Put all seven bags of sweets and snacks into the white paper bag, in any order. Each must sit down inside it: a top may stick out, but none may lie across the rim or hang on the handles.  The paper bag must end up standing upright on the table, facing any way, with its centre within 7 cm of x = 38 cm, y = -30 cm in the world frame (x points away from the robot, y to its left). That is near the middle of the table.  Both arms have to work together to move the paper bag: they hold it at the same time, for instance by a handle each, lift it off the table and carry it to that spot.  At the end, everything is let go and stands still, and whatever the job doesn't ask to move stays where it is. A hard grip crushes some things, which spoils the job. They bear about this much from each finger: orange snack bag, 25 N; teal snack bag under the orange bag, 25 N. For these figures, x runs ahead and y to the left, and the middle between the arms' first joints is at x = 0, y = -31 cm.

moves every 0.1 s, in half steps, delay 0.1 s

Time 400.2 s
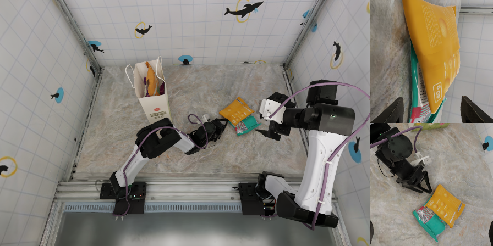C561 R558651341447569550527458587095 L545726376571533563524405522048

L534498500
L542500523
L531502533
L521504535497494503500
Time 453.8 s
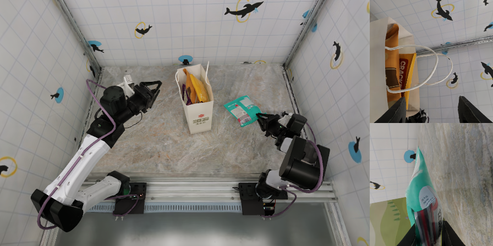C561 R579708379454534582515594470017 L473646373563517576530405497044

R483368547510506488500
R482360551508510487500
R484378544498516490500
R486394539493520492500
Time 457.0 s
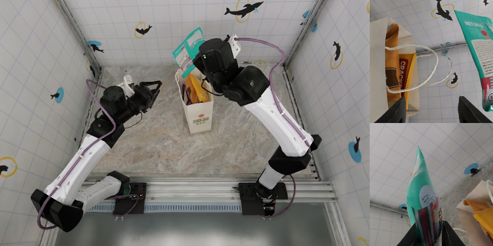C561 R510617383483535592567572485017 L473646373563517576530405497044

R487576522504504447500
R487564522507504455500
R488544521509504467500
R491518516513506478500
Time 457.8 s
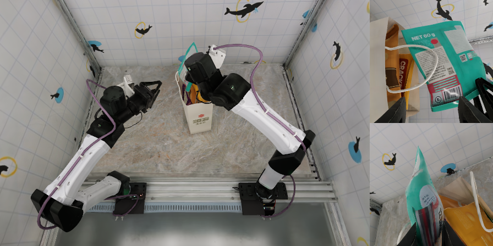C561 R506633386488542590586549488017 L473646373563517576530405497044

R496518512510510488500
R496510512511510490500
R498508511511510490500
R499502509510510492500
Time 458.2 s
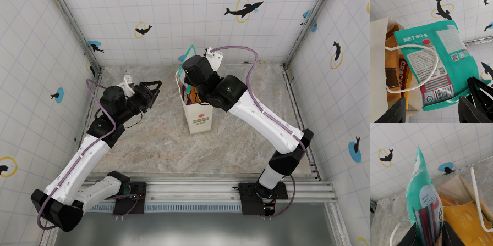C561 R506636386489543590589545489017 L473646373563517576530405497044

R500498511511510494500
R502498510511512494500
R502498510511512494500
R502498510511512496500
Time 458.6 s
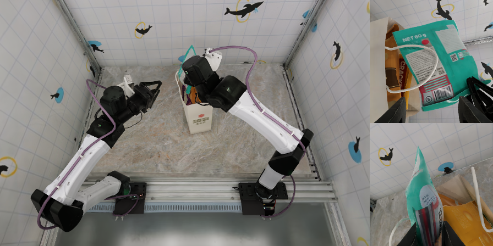C561 R505636386489542590589545490017 L473646373563517576530405497044

R502502510509510495500
R503504509507510495500
R505502507505508496500
R504502505
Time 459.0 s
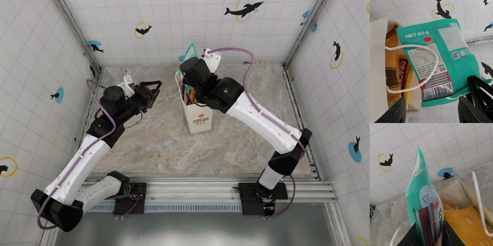C561 R505636387493539592589544488017 L473646373563517576530405497044

R503504503
R501504502
hold
hold
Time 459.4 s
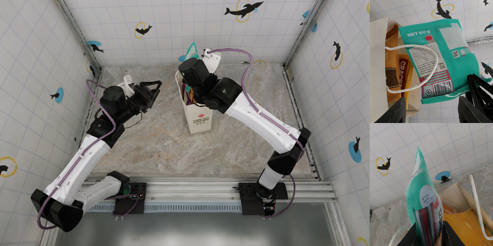C561 R506636387495538592589543487017 L473646373563517576530405497044

hold
R492524496495496493500
R485548495495496487500
R480566492493494481500
R480568490495494481500
R483558493496496482500
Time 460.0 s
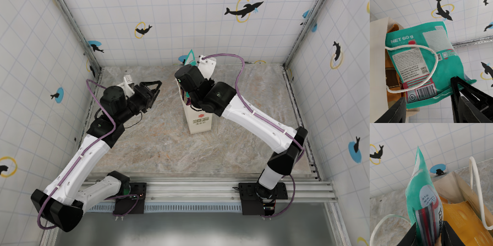C561 R503646386496543590593534488017 L473646373563517576530405497044

R483556495498498484500
R491534499500500489500
R493534498498500490500
R496532499499500492500
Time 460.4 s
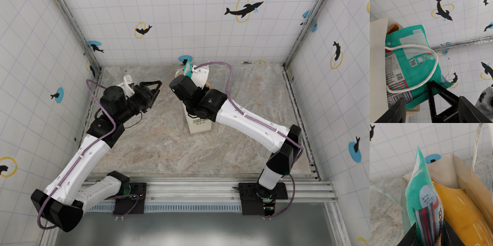C561 R501655385498545589596526489017 L473646373563517576530405497044

R495536498498500490500
R495530498497498492500
R495528498495498493500
R495530498495498493500
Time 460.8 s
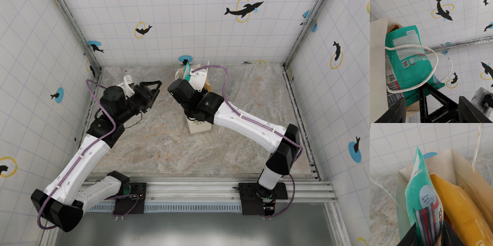C561 R500658385499544590597523489017 L473646373563517576530405497044

R495534498495498493500
R494538496493498492500
R496538495493498492500
R496540495491498493500
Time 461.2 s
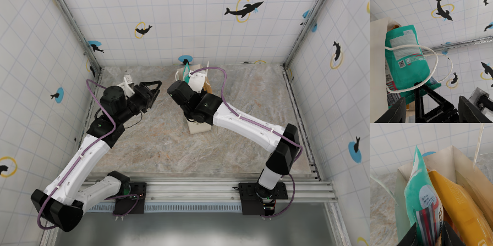C561 R500660385500544590597521489017 L473646373563517576530405497044

R495544493491496493500
R496540495491496493500
R496532495492496495500
R496524495492498496500
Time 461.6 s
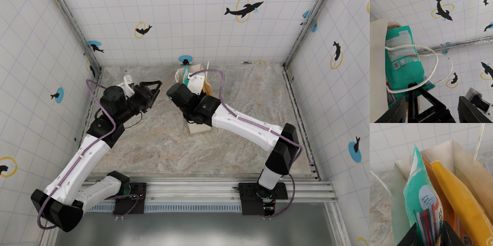C561 R500663385501545589598519490017 L473646373563517576530405497044

R496520495492498496500
R496520495492498496500
R498518494492498496500
R498516494492498496500
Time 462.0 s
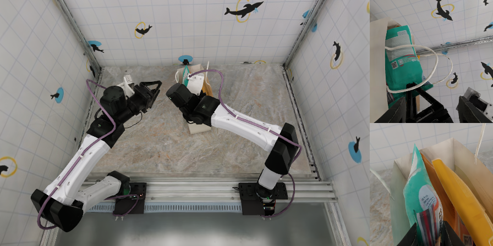C561 R499663385501545589598518490017 L473646373563517576530405497044

R498514494493498498500
R500512494495498498500
R501508496
R501502496
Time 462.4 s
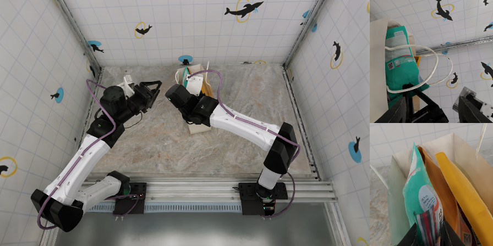C561 R499665385502547588598516490017 L473646373563517576530405497044

hold
hold
hold
hold
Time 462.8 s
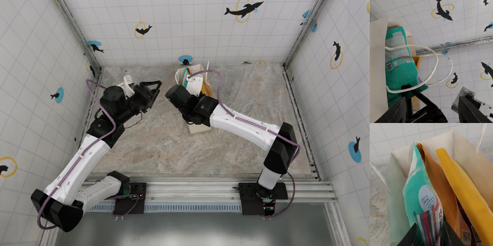C561 R499666385501548588598516490017 L473646373563517576530405497044

R500496500
R500496500
R500496500
R500496500
R500496500
R500496500501500502516
R500496500501500502516
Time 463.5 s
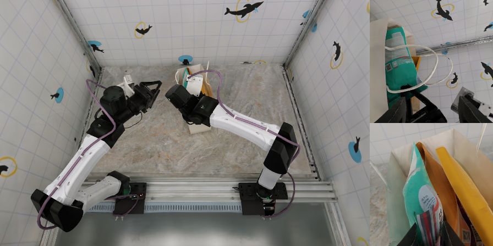C561 R499666384501548588598516490023 L473646373563517576530405497044

R503494501501500502509
R503494501
R503494503
R505494502
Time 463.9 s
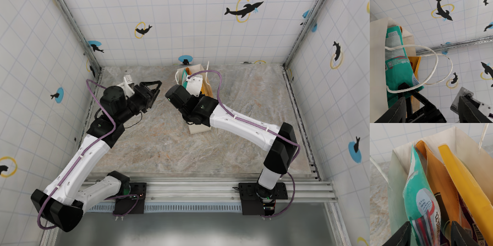C561 R499666384500549587598516491032 L473646373563517576530405497044

R504466494499494498500
R504438488495488498500
R501408480493482498500
R498388475493478498500
R506394464488474491500
R515408454483470483500
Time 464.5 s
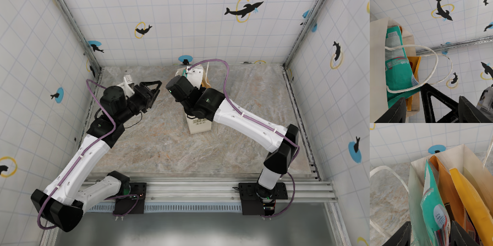C561 R497649381491550586598520499032 L473646373563517576530405497044

R533430439476464475506
R544454427469460467506
R541494432467464463525
R535518445471472466522
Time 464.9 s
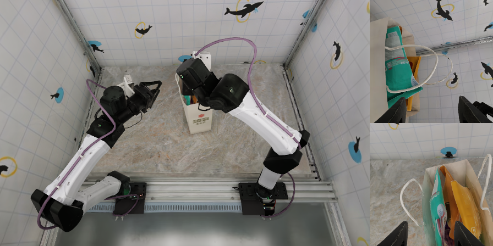C561 R502632371479555580597518514048 L473646373563517576530405497044

R528536460474478469511
R520534474480484473500
R515520482485486482500
R513512489488488485500
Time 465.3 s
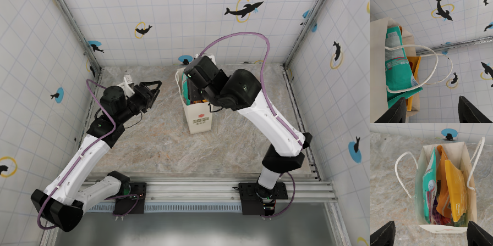C561 R506635365478565573597509521058 L473646373563517576530405497044

R512510491491490488500
R512508491491492488500
R512508491491492488500
R509504495495494491500
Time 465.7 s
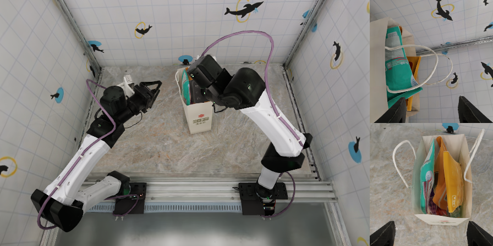C561 R508634363478568570597507524058 L473646373563517576530405497044

R504508501495494491500
R501512504495496493500
R500510506498496494500
R498508507498498494500
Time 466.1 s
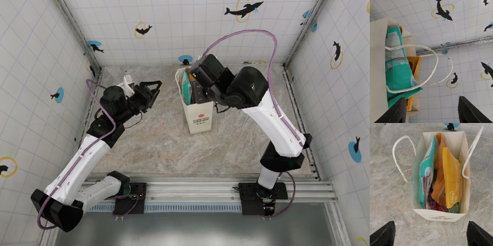C561 R509634362477569568597506525058 L473646373563517576530405497044

R498508507498498494500
R498508507
R499506504
hold
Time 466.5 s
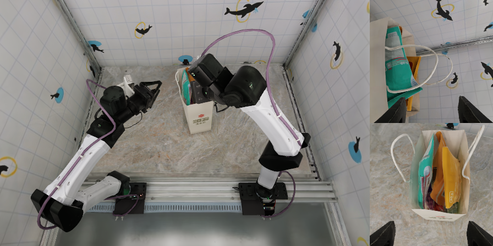C561 R509635363479570568596504526058 L473646373563517576530405497044

hold
hold
hold
hold
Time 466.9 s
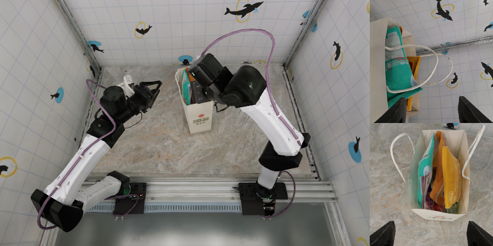C561 R509635363479570568596504526058 L473646373563517576530405497044

hold
hold
hold
hold
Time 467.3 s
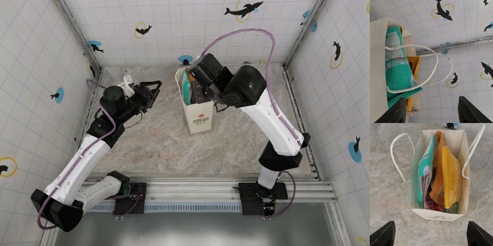C561 R509635363479570568596504526058 L473646373563517576530405497044

hold
hold
hold
hold
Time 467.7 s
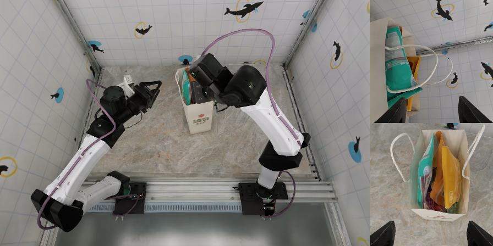C561 R509635363479570568596504526058 L473646373563517576530405497044

done
